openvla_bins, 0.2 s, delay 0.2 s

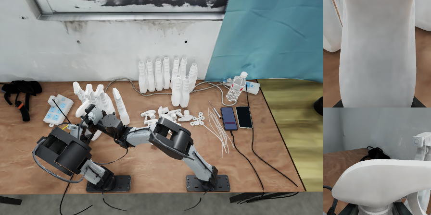R -354 30 801, -88 -43 22, 48 -74 47, 30. L -375 136 906, 35 -37 86, 91 35 -22, 37. Camera 899, 1 -55 -84

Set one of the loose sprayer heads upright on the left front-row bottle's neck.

127 126 123 127 129 127 0 128 127 127 131 128 131 68
